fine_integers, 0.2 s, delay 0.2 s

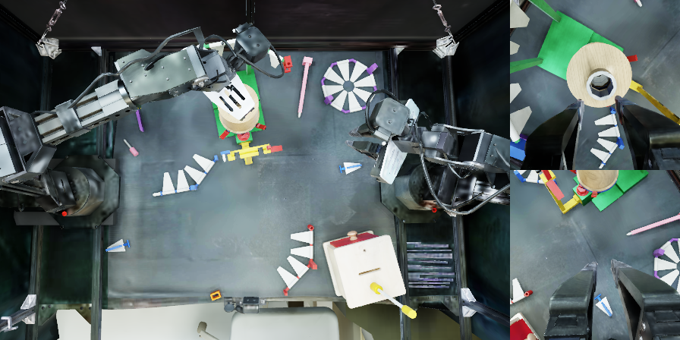R 96 -209 263, 25 59 -77, 91 -42 -3, 14. L 200 43 237, 18 -20 -96, -75 -66 0, 32. Camera -20 6 857, 9 -2 -100, -1 -100 2
9595,-20932,26339,-22346,-14058,-7815,1352,19969,4330,23687,27415,-12323,3737,3182

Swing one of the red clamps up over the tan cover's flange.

9108,-19645,24148,-21678,-13402,-8262,1234,19220,5359,26402,27361,-12447,3713,3006
